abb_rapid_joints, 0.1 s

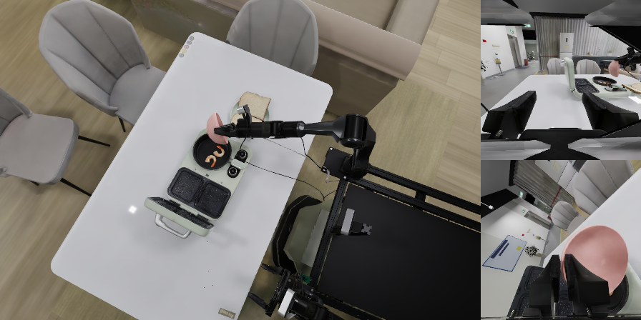R joints 16 108 -73 -21 -21 76, 544 -124 227, 91 37 -19, 5 -56 -82, 5. L joints 0 -1 3 5 4 -4, 184 286 193, 100 -3 -3, -3 -100 -4, 83. Camera 301 187 1202, 12 -24 -96, -90 -44 0
T_ROB_R: MoveAbsJ [16.2,107.6,-73.4,-20.8,-21.4,75.6], vmax, fine, tool0;
T_ROB_R: g_MoveTo 5.2;
T_ROB_L: MoveAbsJ [-0.3,-1.3,3.2,4.7,4.0,-4.0], vmax, fine, tool0;
T_ROB_L: g_MoveTo 83.2;

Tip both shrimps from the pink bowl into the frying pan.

T_ROB_R: MoveAbsJ [14.4,105.4,-75.8,-15.0,-1.3,54.2], vmax, fine, tool0;
T_ROB_R: g_MoveTo 0.0;
